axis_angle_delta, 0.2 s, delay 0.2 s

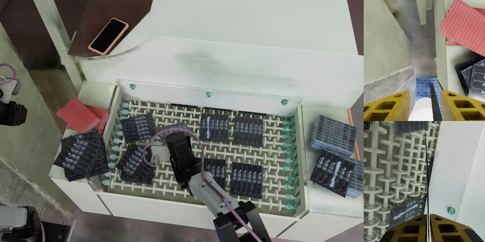R 350 -113 259, 79 23 -57, 53 21 82, 2. L 273 361 418, 44 1 -90, 0 -100 -1, 29. Camera -147 -201 1213, 51 8 -86, 15 -99 0

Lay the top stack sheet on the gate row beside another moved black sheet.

right position: 7.5 -1.3 -3.0; rotation: 0.01 -0.19 -0.98 27.5; gripper: 0.0
left position: 0.0 0.0 0.0; rotation: 0.30 -0.88 0.38 0.1; gripper: 3.0
